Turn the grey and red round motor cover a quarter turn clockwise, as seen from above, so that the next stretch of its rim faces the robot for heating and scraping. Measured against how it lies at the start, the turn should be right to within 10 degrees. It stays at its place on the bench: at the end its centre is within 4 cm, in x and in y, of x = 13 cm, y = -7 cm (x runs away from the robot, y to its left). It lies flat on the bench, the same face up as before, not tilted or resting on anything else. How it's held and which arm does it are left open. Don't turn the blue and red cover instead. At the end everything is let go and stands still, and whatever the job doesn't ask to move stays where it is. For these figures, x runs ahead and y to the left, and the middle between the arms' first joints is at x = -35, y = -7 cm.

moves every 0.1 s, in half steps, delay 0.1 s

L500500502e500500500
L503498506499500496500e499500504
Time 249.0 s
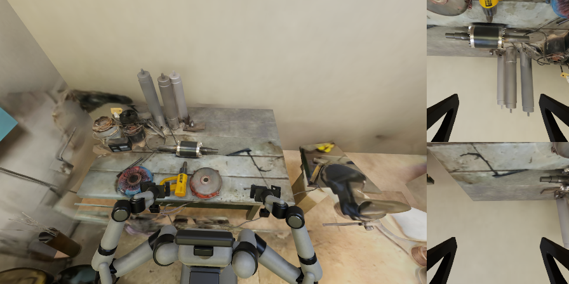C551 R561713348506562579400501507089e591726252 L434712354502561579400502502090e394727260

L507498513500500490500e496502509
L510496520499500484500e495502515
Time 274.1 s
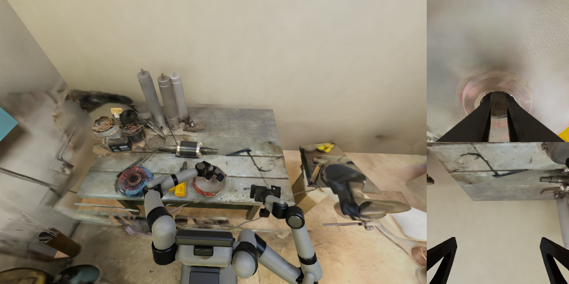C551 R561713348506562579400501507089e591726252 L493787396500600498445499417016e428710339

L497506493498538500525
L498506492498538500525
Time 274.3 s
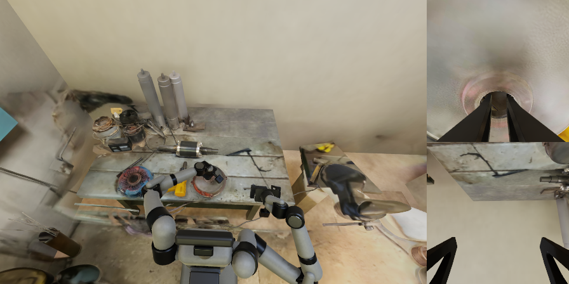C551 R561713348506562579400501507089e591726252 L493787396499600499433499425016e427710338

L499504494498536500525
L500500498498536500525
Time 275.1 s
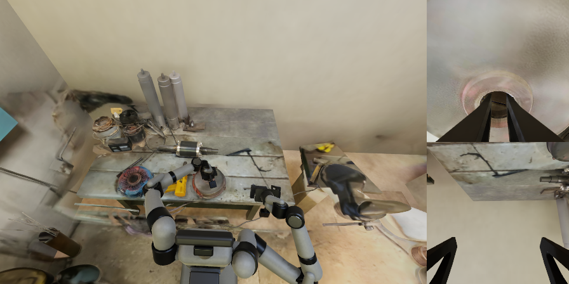C551 R561713348506562579400501507089e591726252 L493788395496600500404496473016e429708340

L512496498497538494525
L513496495497538494525
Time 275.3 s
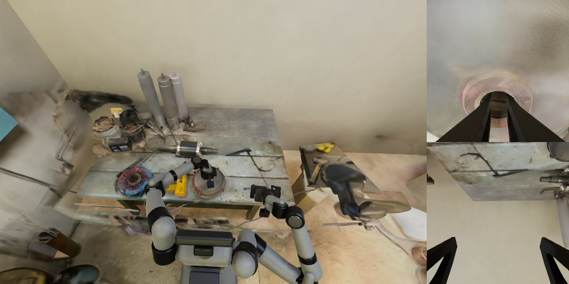C551 R561713348506562579400501507089e591726252 L493788395496600500401496487016e431708341

L513498495497538494525
L513508493497522493525
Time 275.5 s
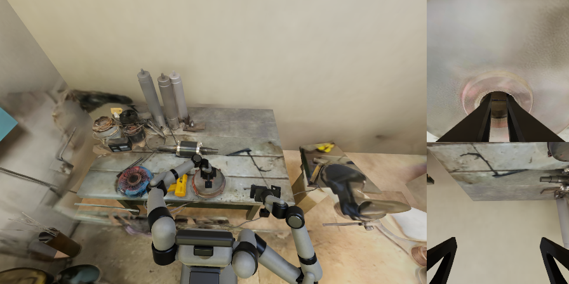C551 R561713348506562579400501507089e591726252 L493788395496600500400496501016e433708341

L513518491497506494525
L510518490495498495525
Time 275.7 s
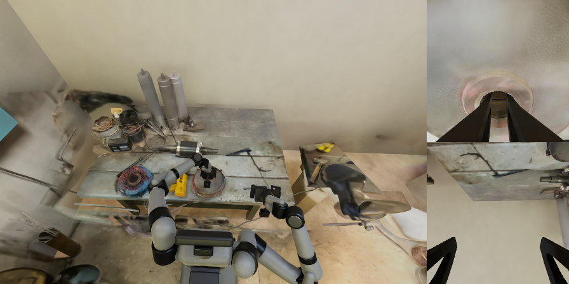C551 R561713348506562579400501507089e591726252 L493788396496600501400496508016e435709342

L508520486495498495525
L506520489495498493525
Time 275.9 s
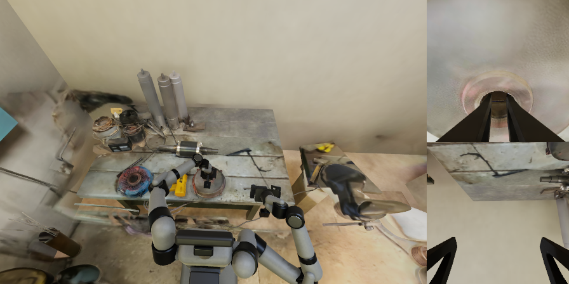C551 R561713348506562579400501507089e591726252 L493790396496600501400496508016e435709342

L506518489495498493525
L504520487495498495525
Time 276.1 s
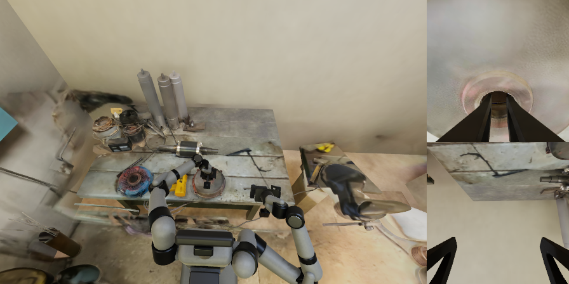C551 R561713348506562579400501507089e591726252 L493791396497600501400496508016e435710342

L504518487495498495525
L503522483495498495525
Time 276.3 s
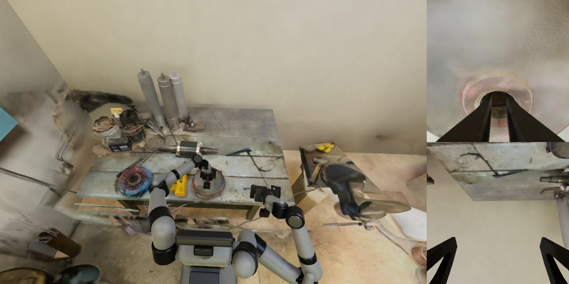C551 R561713348506562579400501507089e591726252 L492791396497600502400497508016e435710342

L500524482495498495525
L500522482493498495524
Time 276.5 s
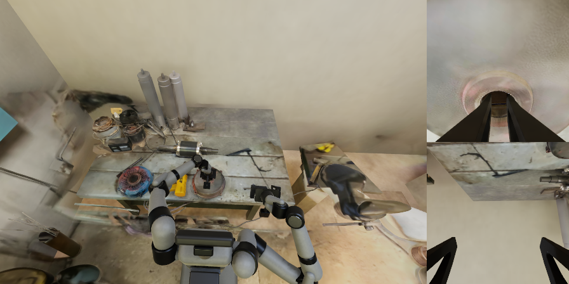C551 R561713348506562579400501507089e591726252 L493791396497600502400497508017e435711342

L500524480493498497524
L500524480493498497524
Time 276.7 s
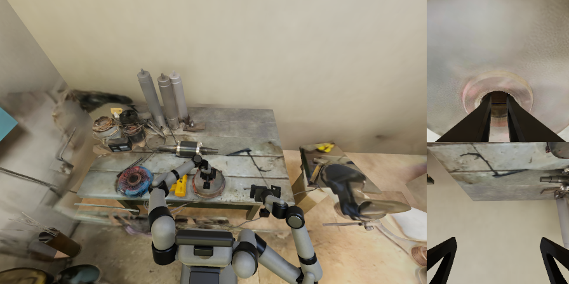C551 R561713348506562579400501507089e591726252 L493791396498600503400498508017e434711342

L500524480493498497524
L500524480491498498524
L500524480491498498524
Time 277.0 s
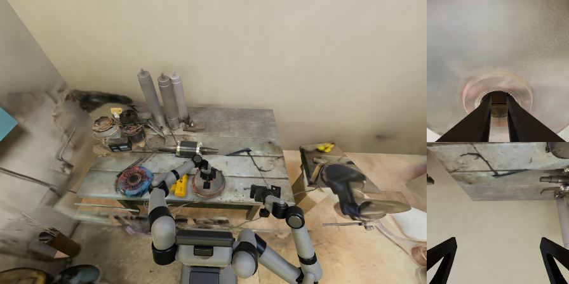C551 R561713348506562579400501507089e591726252 L493791396498600503400498508017e434711342

L499522482493498497524
L500522482493498497524
L499522482493498497524
L499522482493498497492
L499522482493498497492
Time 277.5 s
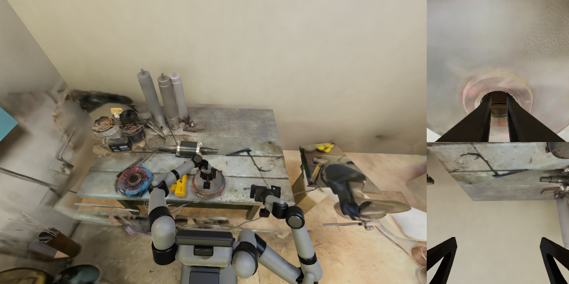C551 R561713348506562579400501507089e591726252 L493791396498600503400498508017e434711342

L499524482493498497493
L491528477492498502500
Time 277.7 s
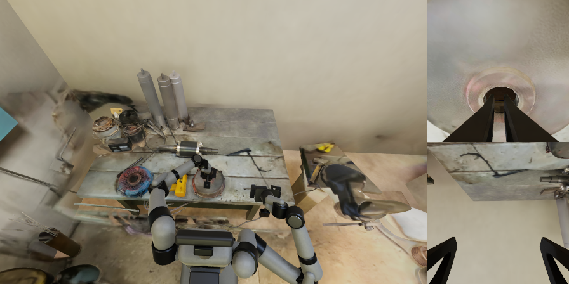C551 R561713348506562579400501507089e591726252 L494790397500600503400499508010e434711342

L490524482492498502500
L500500500500500500500
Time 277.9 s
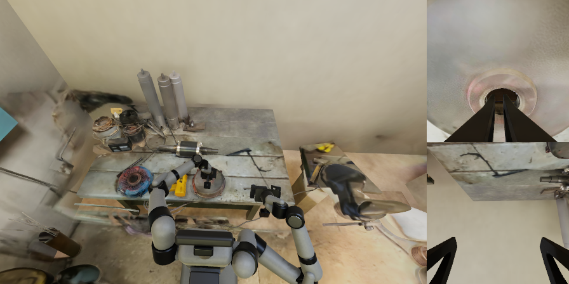C551 R561713348506562579400501507089e591726252 L494791396500600502400500508009e434711342

L500500500
hold
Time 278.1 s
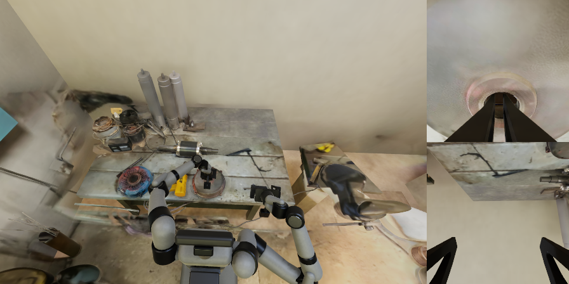C551 R561713348506562579400501507089e591726252 L494791396500600502400500507009e434711341

hold
hold
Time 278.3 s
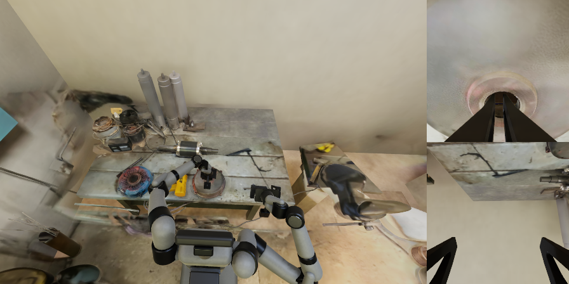C551 R561713348506562579400501507089e591726252 L494791396500600502400500508009e434711341

hold
L499496496496500501500
L497490494492500502500
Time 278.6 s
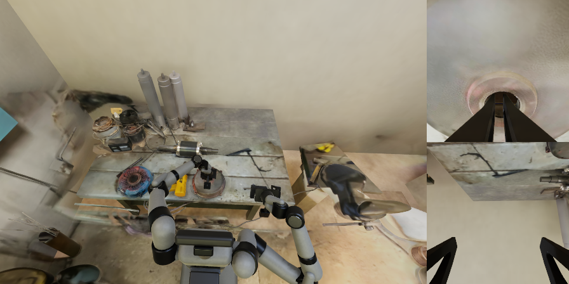C551 R561713348506562579400501507089e591726252 L494791396500600502400500507009e434711341

L495486497494500501500
L500482500
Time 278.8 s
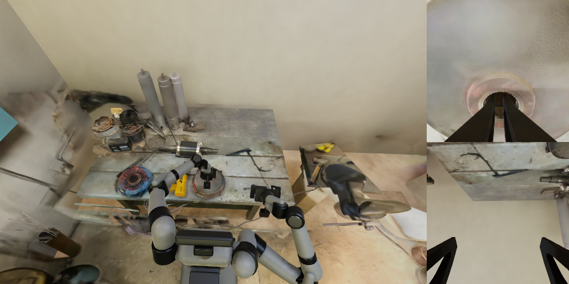C551 R561713348506562579400501507089e591726252 L493791395501600500400501507009e434710342

L496478503
L495474505
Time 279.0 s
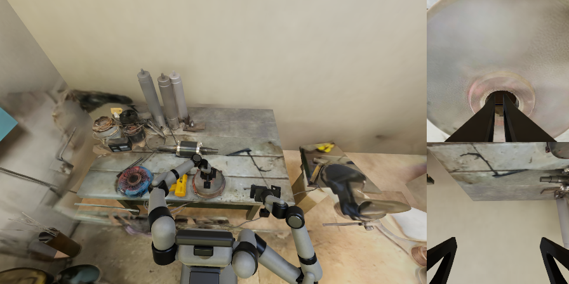C551 R561713348506562579400501507089e591726252 L494789395501600499400501507009e434710342

L494460503
L491450504
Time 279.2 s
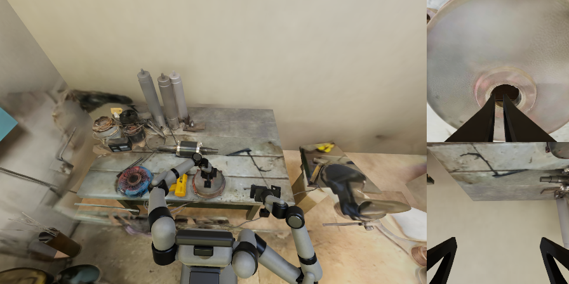C551 R561713348506562579400501507089e591726252 L495787395502600499400502507009e434708342

L489426506501500504540
L487414505501500504540
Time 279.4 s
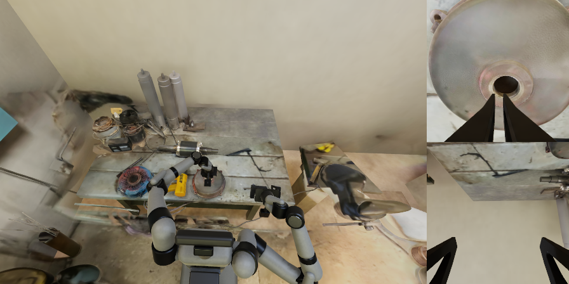C551 R561713348506562579400501507089e591726252 L495781395502600499400502507015e433705342

L489414506501500504540
L487422507501500504540
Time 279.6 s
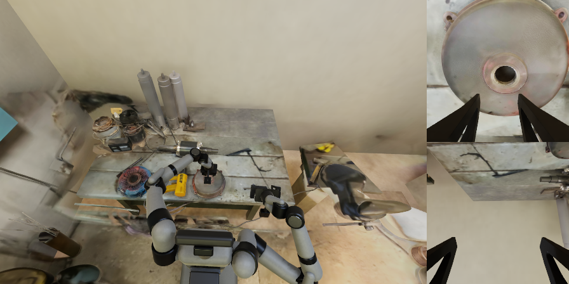C551 R561713348506562579400501507089e591726252 L495770395502600498400502507054e432699342

L489442504501500504536
L489458504503500504520
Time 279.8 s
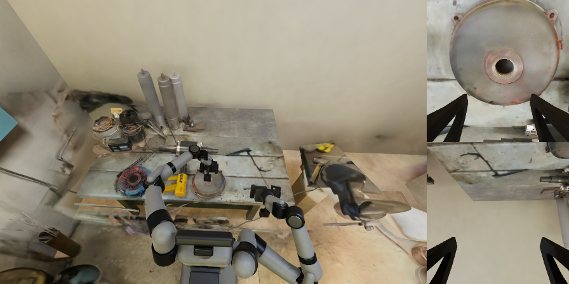C551 R561713348506562579400501507089e591726252 L495766395502600498400502507077e432696341

L491478504503500504506
L491492504
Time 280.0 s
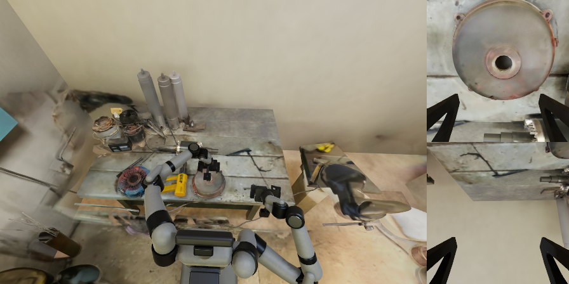C551 R561713348506562579400501507089e591726252 L495762395501600499400502508089e432694341

L489498504
L491498504
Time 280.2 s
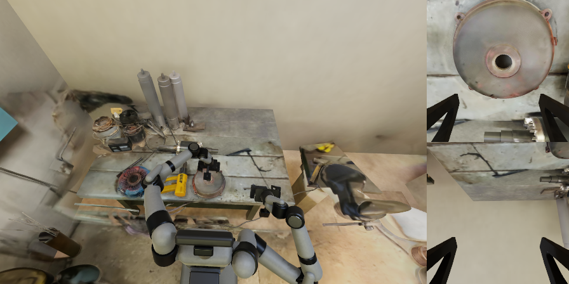C551 R561713348506562579400501507089e591726252 L495762396501600499400501508089e432694341

L491498504
L491500504
L494498501
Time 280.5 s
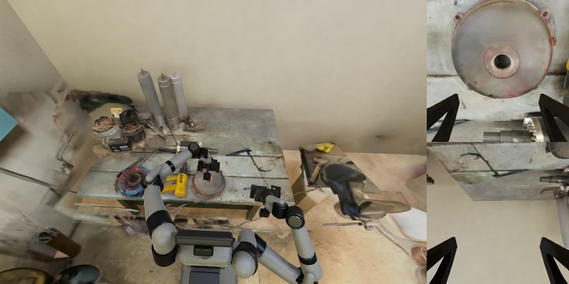C551 R561713348506562579400501507089e591726252 L494762396501600499400501508089e432694341

L494498501
L496498503
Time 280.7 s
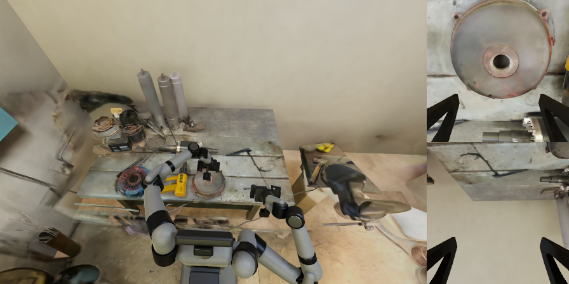C551 R561713348506562579400501507089e591726252 L494762396500600499400500507089e432694341

hold
hold
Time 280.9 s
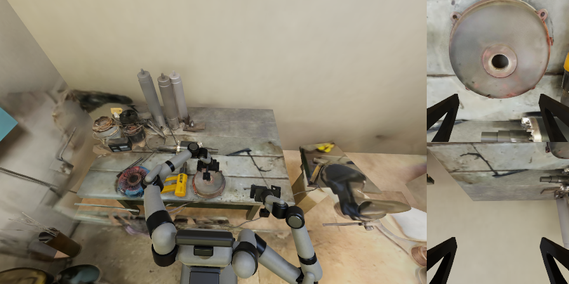C551 R561713348506562579400501507089e591726252 L493762396500600499400500507089e431694341

hold
hold
